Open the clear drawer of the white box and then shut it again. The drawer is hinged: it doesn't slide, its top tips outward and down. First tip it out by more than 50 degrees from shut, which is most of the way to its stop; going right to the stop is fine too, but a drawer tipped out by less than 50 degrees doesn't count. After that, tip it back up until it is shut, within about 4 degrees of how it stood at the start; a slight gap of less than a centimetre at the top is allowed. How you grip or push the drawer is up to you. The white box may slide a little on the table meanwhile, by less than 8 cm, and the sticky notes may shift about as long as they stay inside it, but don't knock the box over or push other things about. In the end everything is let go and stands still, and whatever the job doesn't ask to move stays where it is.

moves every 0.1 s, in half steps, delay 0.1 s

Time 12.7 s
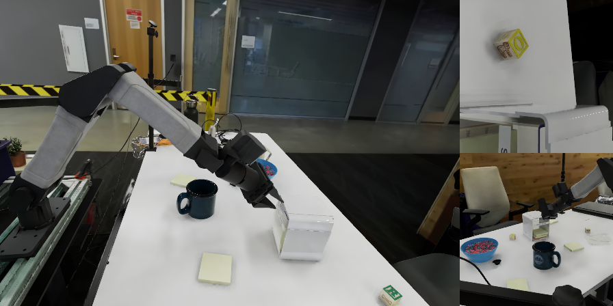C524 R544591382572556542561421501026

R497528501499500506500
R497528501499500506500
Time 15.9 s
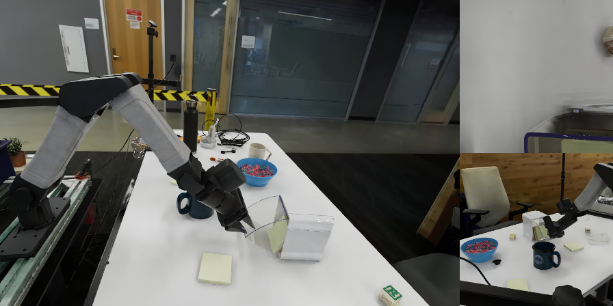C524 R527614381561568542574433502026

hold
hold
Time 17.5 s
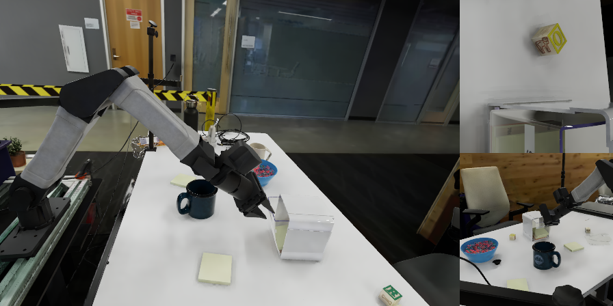C524 R542596381569559541565424501026

R517508503
R508516502500498504500
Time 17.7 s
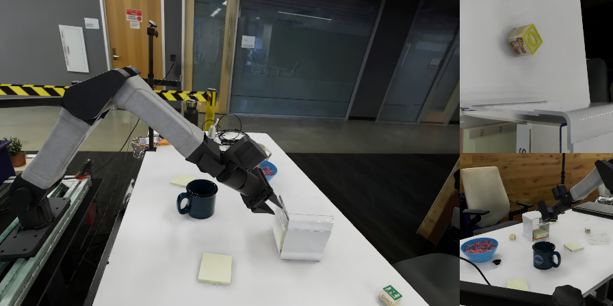C524 R544595381570559541564423501026

R497508501500498500500
R493498500500498496500
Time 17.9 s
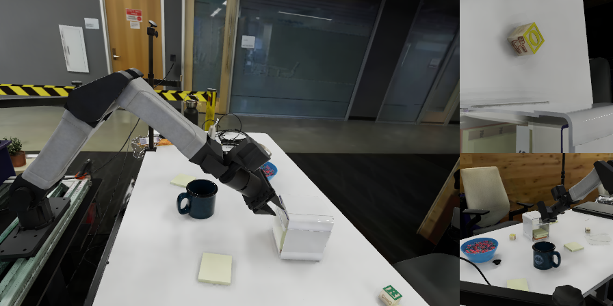C524 R545596381569559541565424501026

R487486502
R485474503
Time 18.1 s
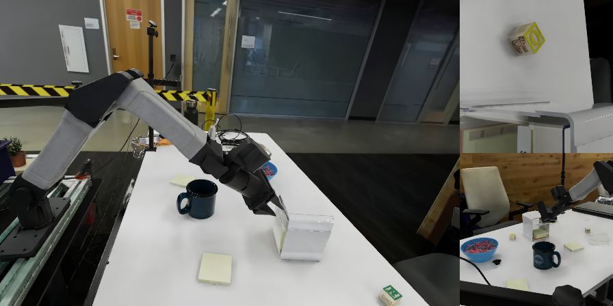C524 R545596381569559541565424501026

R478450501
R468428500
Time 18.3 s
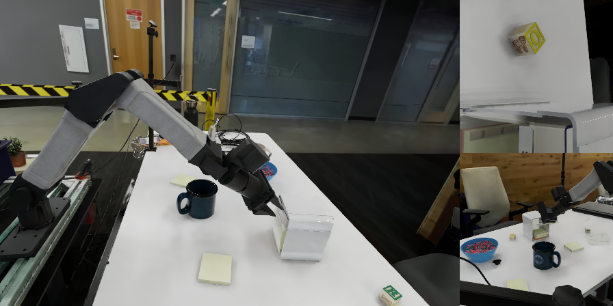C524 R545596381569559541564424501026

R471432502
R478444501
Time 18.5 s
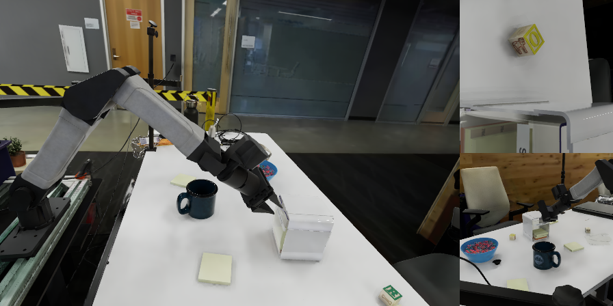C524 R543593381569559541564424501026

R483470502
R483490502
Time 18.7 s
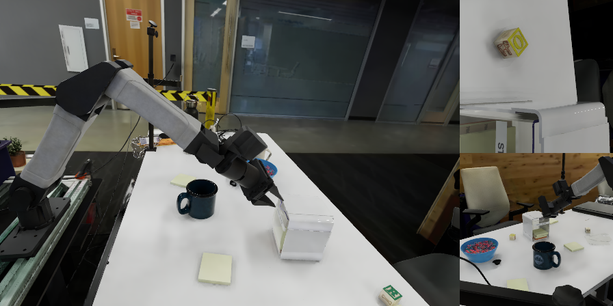C524 R543588381571557541563422501026

R483492502
R486492501
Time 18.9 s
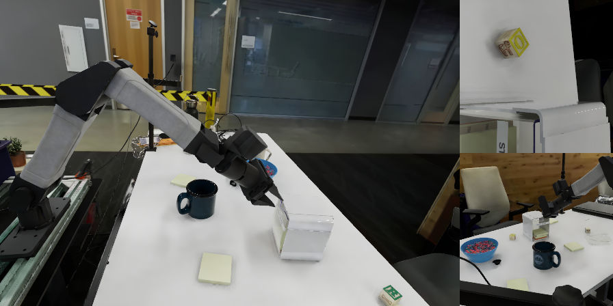C524 R542589381570558541563423501026

R488488500
R494482503
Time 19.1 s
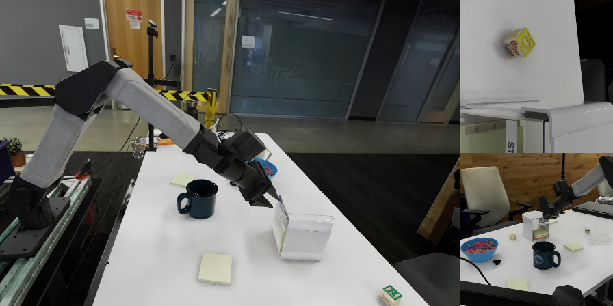C524 R541590381569559541565424501026

R499482502
R501490503
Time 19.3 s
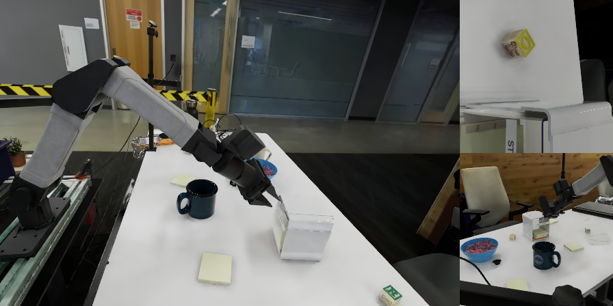C524 R541587381570558541564423501026

hold
R501506503
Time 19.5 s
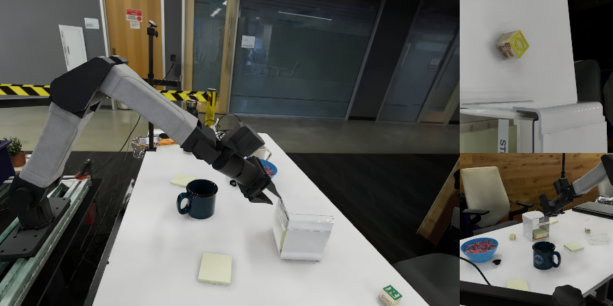C524 R541587381570558541563423501026

R500506500
R500504500
R502504501
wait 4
R480490498500500500540
